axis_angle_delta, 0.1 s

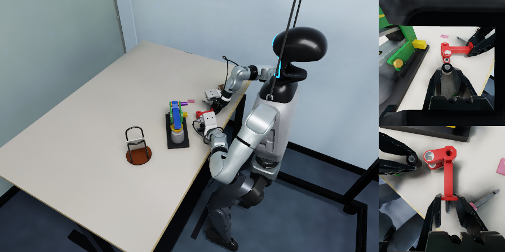R 254 -88 26, 34 37 -87, 74 -67 0, 24. L 249 8 30, 68 -62 -39, -67 -74 -1, 22. Camera -94 711 843, 35 -59 -73, -86 -52 1

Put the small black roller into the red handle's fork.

right position: -0.1 0.1 -0.4; rotation: -0.71 0.45 0.54 0.3; gripper: 0.0
left position: 0.0 0.0 0.0; rotation: 0.87 -0.25 0.43 0.1; gripper: 0.0
